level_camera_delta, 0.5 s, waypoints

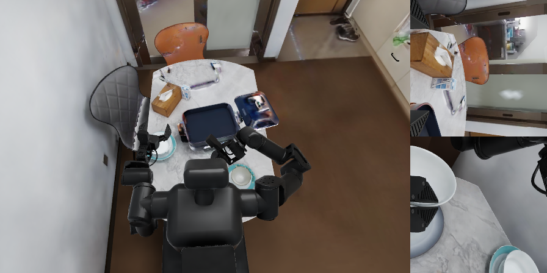R -30 1101 407, -71 67 -21, 19 47 86, 6. L -244 1019 656, 12 23 97, 99 2 -13, 108. Camera 1293, 1 87 49, 100 -1 0

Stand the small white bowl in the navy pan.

R505469572500509501494
